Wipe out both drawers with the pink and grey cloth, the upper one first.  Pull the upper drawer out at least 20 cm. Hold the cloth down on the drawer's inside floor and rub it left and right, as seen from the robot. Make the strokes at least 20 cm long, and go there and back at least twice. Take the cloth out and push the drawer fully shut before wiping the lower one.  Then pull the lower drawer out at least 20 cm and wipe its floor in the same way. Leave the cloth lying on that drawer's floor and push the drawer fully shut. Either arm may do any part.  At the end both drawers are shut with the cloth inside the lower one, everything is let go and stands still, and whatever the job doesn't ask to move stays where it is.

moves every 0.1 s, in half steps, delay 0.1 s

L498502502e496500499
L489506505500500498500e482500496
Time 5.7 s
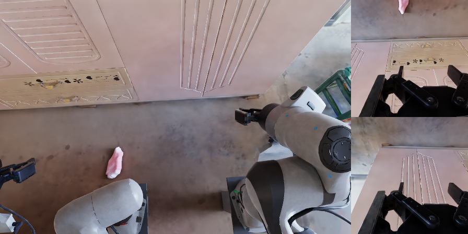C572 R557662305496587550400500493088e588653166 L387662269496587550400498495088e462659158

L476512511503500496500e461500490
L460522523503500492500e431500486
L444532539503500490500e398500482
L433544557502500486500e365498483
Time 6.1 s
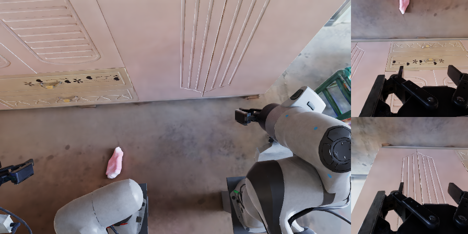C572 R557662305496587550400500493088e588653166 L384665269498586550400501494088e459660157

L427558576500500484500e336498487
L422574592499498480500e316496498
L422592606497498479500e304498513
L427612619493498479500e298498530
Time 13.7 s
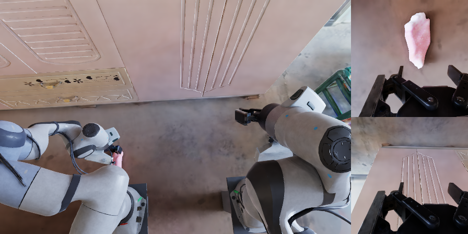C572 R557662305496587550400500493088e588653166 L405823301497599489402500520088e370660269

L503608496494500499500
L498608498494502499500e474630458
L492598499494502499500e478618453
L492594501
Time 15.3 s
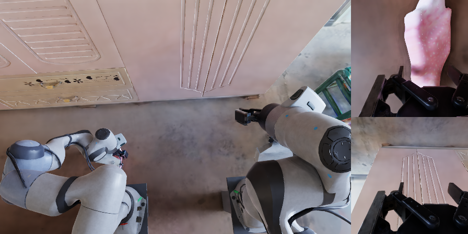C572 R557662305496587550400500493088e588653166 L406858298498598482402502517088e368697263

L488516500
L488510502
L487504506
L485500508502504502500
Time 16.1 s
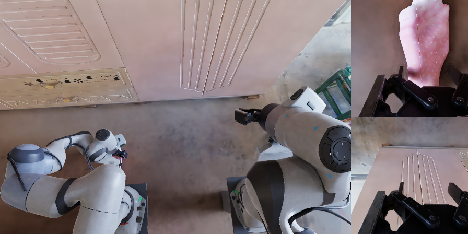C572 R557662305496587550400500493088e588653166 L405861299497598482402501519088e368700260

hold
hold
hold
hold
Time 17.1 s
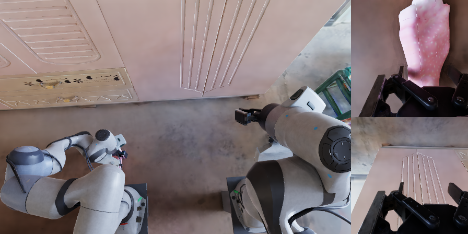C572 R557662305496587550400500493088e588653166 L405861299498598483402501519079e367701259

L498504498500500502460
L500504498500500500460
L502506498500500500460
L507506495500500498460
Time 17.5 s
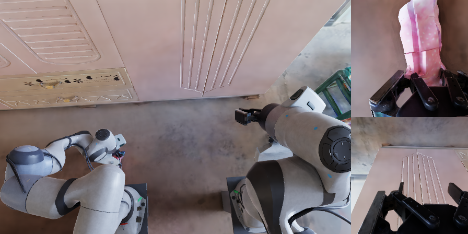C572 R557662305496587550400500493088e588653166 L404861299496598483402500520041e367700259

L507506495500500498460
L509506495500500498460
L509506495
L509506495
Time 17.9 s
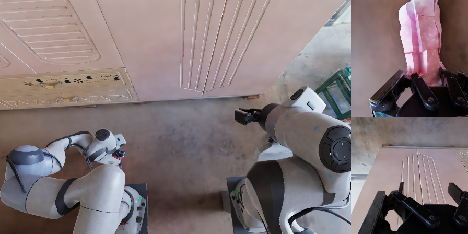C572 R557662305496587550400500493088e588653166 L404861299496598483402500520041e367700259

L509506495
L509506495
L509506495
L509506495
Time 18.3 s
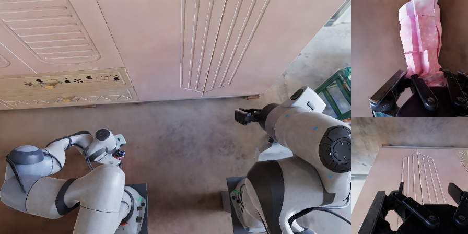C572 R557662305496587550400500493088e588653166 L404861299496598483402500520040e367700259

L509506495
L509506495
L509506495
L509506495
L509506495
L509506495
L509506495
L509506495
L509506495
L509506495
L509506495
L509506495
L509506495
L509506495
L509506495
L509506495
L509506495
L509506495
L509506495
L509506495
L509506495
L509506495
L509506495
L509506495
L509506495
L509506495
L509506495
L509506495
L509506495
L509506495
L509506495
L509506495
L509506495
L509506495
L509506495
L509506495
L509506495
L509506495
L509506495
L509506495
L509506495
L509506495
L509506495
L509506495
L509506495
L509506495
L509506495
L509506495
L509506495
L509506495
L509506495
L509506495
L509506495
L509506495
L509506495
L509506495
L509506495
L509506495
L509506495
L509506495
L509506495
L509506495
L509506495
L509506495
L509506495
L509506495
L509506495
L509506495
L509506495
L509506495
L509506495
L509506495
L509486495
L509466495
L499436490500488498490
L488408482498478498490
L471410474496462497490
L459418462494450497490
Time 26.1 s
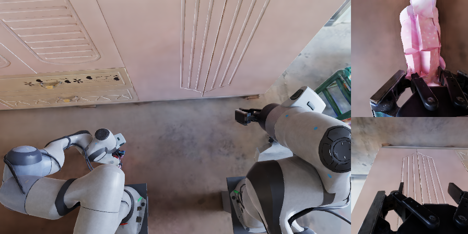C572 R557662305496587550400500493088e588653166 L404857300498599483401500516039e366698258

L454436455493444495490e471446421
L458450454493440495490e476460416
L466460455493440493490
L470464457493438493490
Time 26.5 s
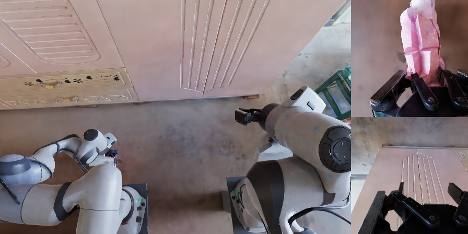C572 R557662305496587550400500493088e588653166 L396852295502598481400501493039e363693249

L471466460493440493490
L471466466493440493490
L468466469493440495490
L461468472493438495490
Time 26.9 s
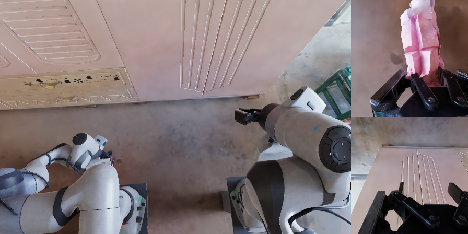C572 R557662305496587550400500493088e588653166 L391851290511597480406503466039e362693239

L457468474494438497490e496478439
L453470473494440497490e499480437
L455472473495438495490
L456472472495438495490
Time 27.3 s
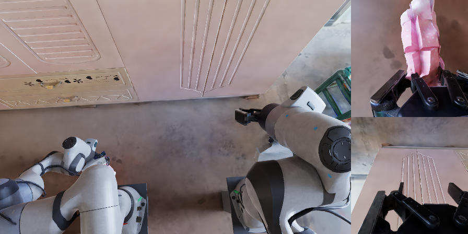C572 R557662305496587550400500493088e588653166 L385850286517597482419503442039e362693230

L456474472495438495490
L457476474495438495490
L457476476495438495490
L457476478495438495490
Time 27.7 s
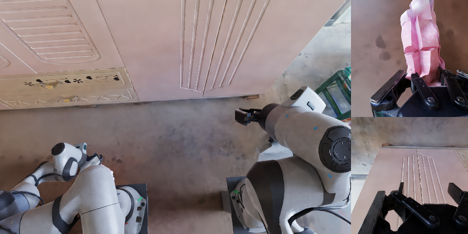C572 R557662305496587550400500493088e588653166 L378849281523596485438503422039e363693222

L456476480495438495490
L456476480497438495490
L456488482497440495490
L456498480497440495490
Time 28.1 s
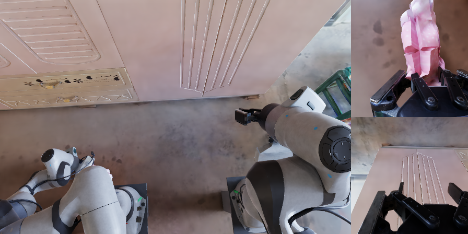C572 R557662305496587550400500493088e588653166 L372848276528595489461501408039e364693215

L467514489499454496490
L480526499501466496490
L495534509503476496490
L502530514503482496490
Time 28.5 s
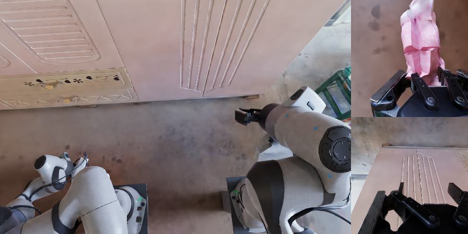C572 R557662305496587550400500493088e588653166 L367850273531595492477499403039e366694212

L502528514503484496490
L498522512502486498490
L495518509502488498490
L493516507502490500490
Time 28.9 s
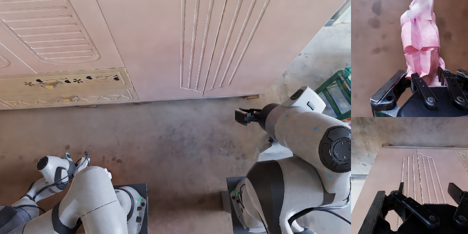C572 R557662305496587550400500493088e588653166 L368855273532595493480500402039e367699212

L493516507500490500490e495506522
L493518507500492500490e495506523
L493512507500492500490
L491506509500492498490
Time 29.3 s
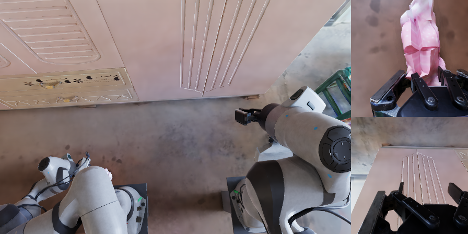C572 R557662305496587550400500493088e588653166 L368857273532595493481499402039e367701213

L491500509502492498490
L491498507502492498490
L493496507502492498490
L493496507502492498490
